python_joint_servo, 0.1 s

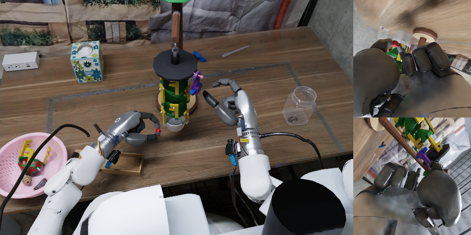R joints -86 -24 -38 -148 -28 -27 -41, 406 -30 332, 73 66 -17, -66 75 6, 29, tips -77 -134 233, -75 -173 233, -35 -137 137, -14 -139 133, 0 -145 126. L joints 64 48 16 -93 11 -39 -1, 438 118 136, 2 -76 -65, 99 -8 13, 13, tips -76 147 212, -75 169 213, -43 145 119, -22 148 117, -5 154 112. Camera -173 166 968, 61 -11 -78, -17 -99 0
right.servo_j([-1.500, -0.420, -0.671, -2.585, -0.486, -0.476, -0.716])
right.gripper.move(0.029)
right.move_thumb(-0.077, -0.134, 0.233)
right.move_index(-0.075, -0.173, 0.233)
right.move_middle(-0.035, -0.137, 0.137)
right.move_ring(-0.014, -0.139, 0.133)
right.move_little(0.000, -0.145, 0.126)
left.servo_j([1.113, 0.833, 0.284, -1.627, 0.192, -0.676, -0.022])
left.gripper.move(0.013)
left.move_thumb(-0.076, 0.147, 0.212)
left.move_index(-0.075, 0.169, 0.213)
left.move_middle(-0.043, 0.145, 0.119)
left.move_ring(-0.022, 0.148, 0.117)
left.move_little(-0.005, 0.154, 0.112)

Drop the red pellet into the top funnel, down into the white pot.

right.gripper.move(0.032)
right.move_index(-0.074, -0.173, 0.233)
left.servo_j([1.186, 0.800, 0.235, -1.662, 0.121, -0.696, 0.059])
left.gripper.move(0.000)
left.move_ring(-0.022, 0.148, 0.118)
